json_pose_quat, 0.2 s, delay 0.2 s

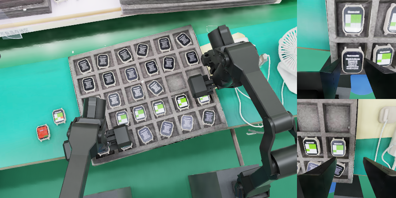R 317 -195 104, 0 1 -100, 10 -99 -1, 45. L 206 182 63, 1 0 -100, 11 -99 0, 35. Camera 80 58 1012, 25 -4 -97, -17 -98 0
{"right": {"position": [0.317, -0.195, 0.104], "rotation": [0.007, -0.999, -0.051, 0.000], "gripper": 0.045}, "left": {"position": [0.206, 0.182, 0.063], "rotation": [0.002, -0.998, -0.054, -0.005], "gripper": 0.035}}

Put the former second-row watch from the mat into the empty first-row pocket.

{"right": {"position": [0.316, -0.195, 0.103], "rotation": [0.007, -0.999, -0.050, 0.000], "gripper": 0.046}, "left": {"position": [0.207, 0.181, 0.053], "rotation": [0.000, -0.999, -0.050, -0.001], "gripper": 0.029}}
